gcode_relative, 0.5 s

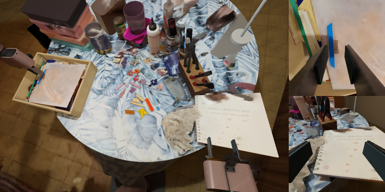R 369 -407 126, 94 1 -35, 0 -100 -3, 78. L 636 458 102, -6 -18 -98, -13 -97 19, 26. Camera 330 -190 734, 31 13 -94, 9 -99 -11

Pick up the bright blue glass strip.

T1 G91 G1 X-0.2 Y0.0 Z0.1
T2 G91 G1 X0.4 Y6.0 Z-14.0 A-0.1 B0.2 C0.0 S25.5
